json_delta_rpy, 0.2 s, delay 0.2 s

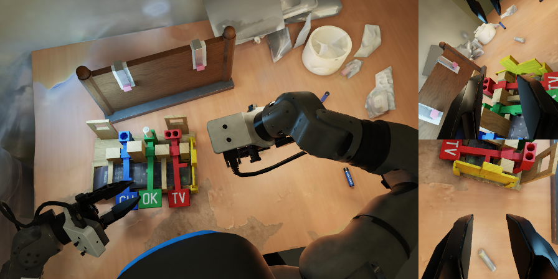R 245 -124 149, 20 44 -87, 98 -13 16, 29. L 237 70 144, 14 -98 -15, -71 0 -71, 30. Camera 90 -14 687, 32 -14 -94, -40 -92 0

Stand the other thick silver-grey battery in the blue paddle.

{"right": {"position": {"x": 2.1, "y": -19.7, "z": -18.4}, "rotation": {"roll": -4.8, "pitch": 1.3, "yaw": 5.4}, "grip": 0.36}}
